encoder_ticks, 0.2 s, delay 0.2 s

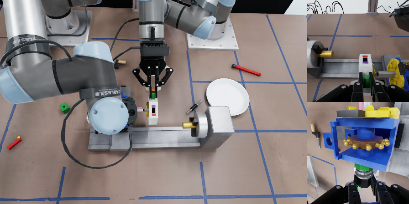R joints 106 -54 69 -74 -98 282, 535 -129 137, -47 -27 -84, 87 2 -49, 27. L joints -120 -101 -125 -4 113 -23, 497 56 187, 70 5 -71, 4 -100 -2, 13. Camera 869 17 792, -49 6 -87, 2 100 5
3249,1435,2829,1206,928,5259,27,686,897,625,2002,3333,1782,13

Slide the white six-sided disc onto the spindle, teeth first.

3250,1434,2831,1204,931,5259,0,677,888,636,1995,3338,1775,0
